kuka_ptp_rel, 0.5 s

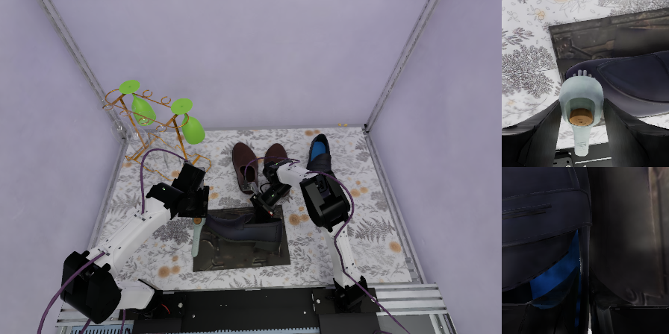R joints 26 134 92 -64 -58 -38, 257 -35 38, -49 69 -53, 57 -20 -80, 9. L joints -29 80 65 -50 -5 -23, 265 164 143, 43 -11 -90, -10 -99 7, 43. Camera -123 -7 973, 56 -1 -83, -2 -100 0

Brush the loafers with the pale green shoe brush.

R: PTP_REL {A1 -0.01, A2 -0.09, A3 -0.14, A4 0.14, A5 -0.02, A6 0.09}
R: GRIP(0.0)
L: PTP_REL {A1 -12.80, A2 -3.16, A3 2.33, A4 -4.19, A5 -5.94, A6 -12.74}
L: GRIP(0.0)
